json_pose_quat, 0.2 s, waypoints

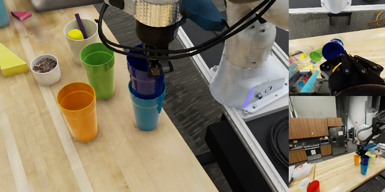R 263 52 235, 0 -9 -100, 2 100 -9, 2. Camera 435 490 732, -21 -60 -77, -94 33 0
{"arm": {"position": [0.263, 0.052, 0.235], "rotation": [0.000, -0.011, -0.999, 0.043], "gripper": 0.002}}

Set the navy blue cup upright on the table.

{"arm": {"position": [0.257, 0.052, 0.303], "rotation": [0.002, -0.002, -0.999, 0.040], "gripper": 0.000}}
